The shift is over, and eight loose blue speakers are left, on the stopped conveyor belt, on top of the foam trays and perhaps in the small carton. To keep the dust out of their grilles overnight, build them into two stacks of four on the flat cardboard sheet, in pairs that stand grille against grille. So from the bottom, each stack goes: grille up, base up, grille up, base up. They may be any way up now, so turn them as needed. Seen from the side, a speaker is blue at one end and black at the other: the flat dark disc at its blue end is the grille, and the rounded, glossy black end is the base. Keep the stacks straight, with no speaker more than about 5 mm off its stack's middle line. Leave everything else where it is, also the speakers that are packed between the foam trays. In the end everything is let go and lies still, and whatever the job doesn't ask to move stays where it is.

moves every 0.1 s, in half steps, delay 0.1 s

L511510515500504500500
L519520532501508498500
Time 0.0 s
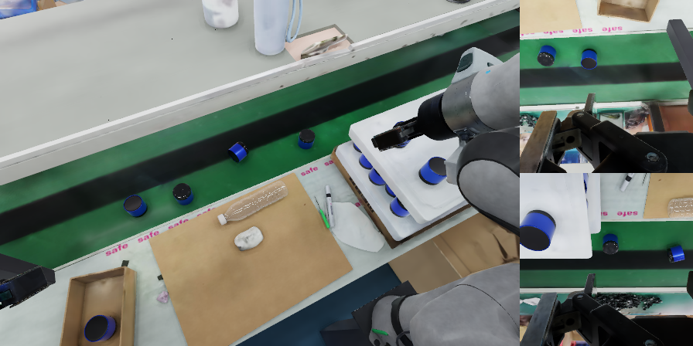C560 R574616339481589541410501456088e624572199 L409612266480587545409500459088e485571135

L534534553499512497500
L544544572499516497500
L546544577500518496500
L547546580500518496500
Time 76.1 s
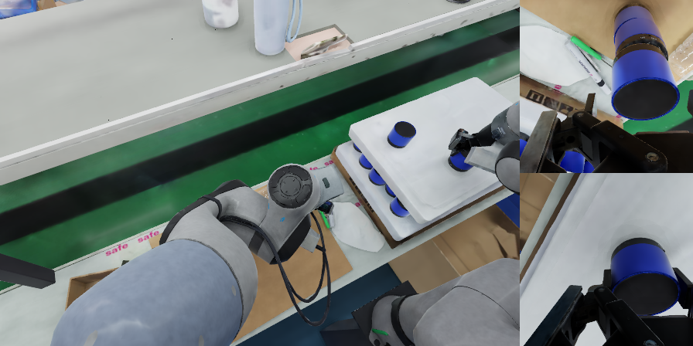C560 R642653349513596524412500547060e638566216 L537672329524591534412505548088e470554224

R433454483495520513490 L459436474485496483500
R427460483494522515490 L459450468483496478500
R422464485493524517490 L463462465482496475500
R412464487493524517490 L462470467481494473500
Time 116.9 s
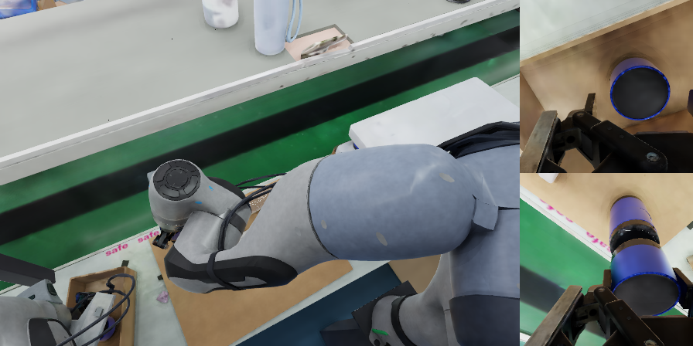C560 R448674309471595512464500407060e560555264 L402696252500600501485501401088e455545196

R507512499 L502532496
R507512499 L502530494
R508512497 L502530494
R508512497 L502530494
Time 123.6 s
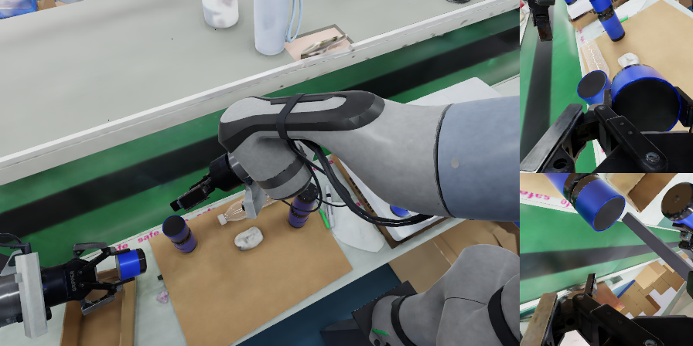C560 R458645316417553481477437426088e583547263 L435657284582542539520542412059e446547200

R524478506484506522500 L542458561525498465490
R526476504483508525500 L545452569529496462490
R522480505485506520500 L534458559526496470490
R528480505484506522500 L535458567527498466490
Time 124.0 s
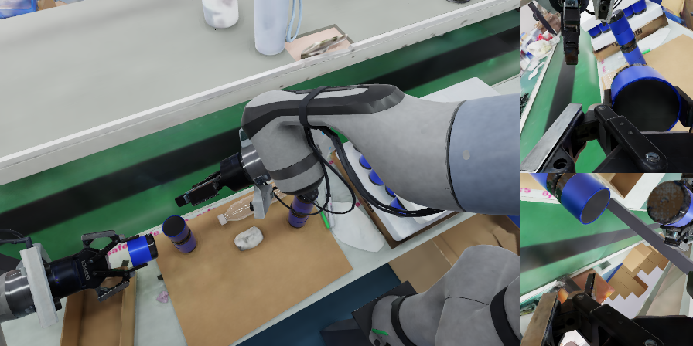C560 R461642316411541480483429431088e586546263 L442651291587524543529545416059e442548204

R528476505483508525500 L537452574529498460490
R531474504481508529500 L536446584531500457490
R532478502482510527500 L534452585530500458490
R527482503486508522500 L525464575525500465490
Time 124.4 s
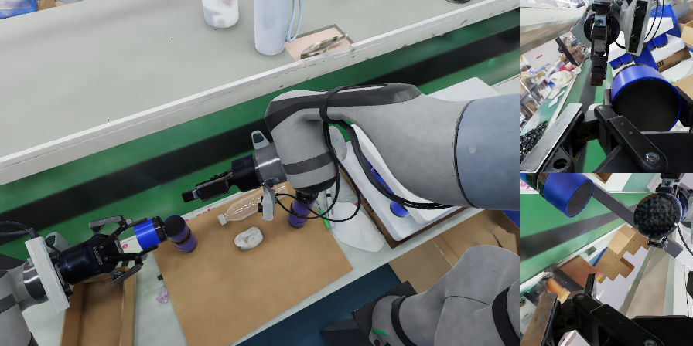C560 R464638316406526481491422438088e588546263 L448643298590502543538546420059e438551211

R515486500489506517500 L520470567522500472490
R507488499491504511500 L517474557520498478490
R500492500492504510500 L515474552518496484490
R497494501492504508500 L514474545516496487490
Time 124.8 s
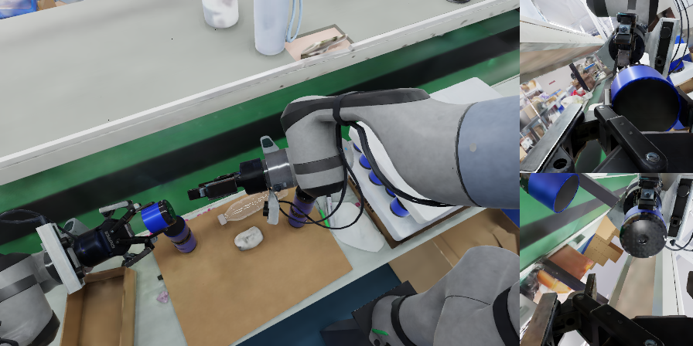C560 R465636316403516483497419441088e589546263 L452640306590486541543545422059e433556219

R497498501493502506500 L512476540515496489490
R497502501494502504500 L511478535515494489490
R497504501494502504500 L510480534515494491490
R497504501494502504500 L510482532515494491490
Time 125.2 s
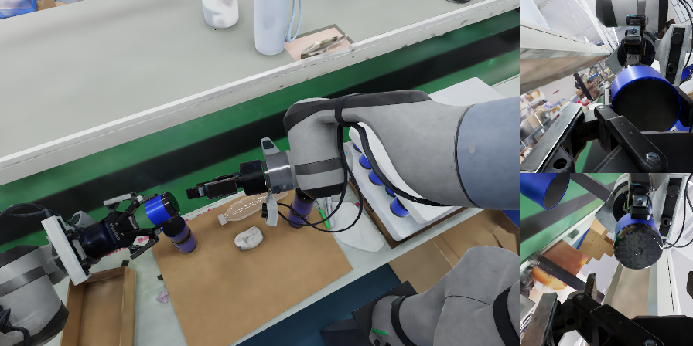C560 R465635316402512484499418443088e589546263 L454638309590481540544545422059e432557222

R497506501492502503500 L510482532515494491490
R497508501493500501500 L509486530514494493490
R497510503 L506488526511494494490
R497510503 L503490523510494496490
